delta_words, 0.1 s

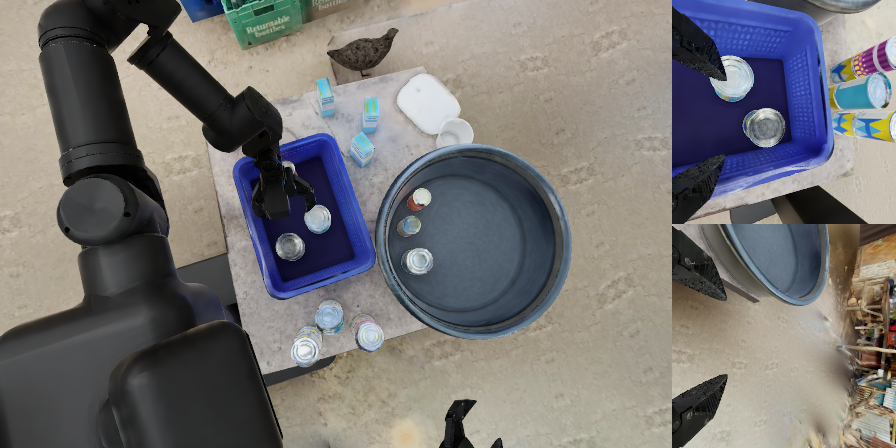R 363 908 -334, 68 59 42, 53 -1 -85, 95. L -118 981 136, 10 89 -45, -98 1 -20, 95. Camera 1113, 1 99 12, 100 -1 0

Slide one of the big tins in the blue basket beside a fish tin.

L left 4 down 11 near 29 tipaway 3 cw 9 tipleft 1
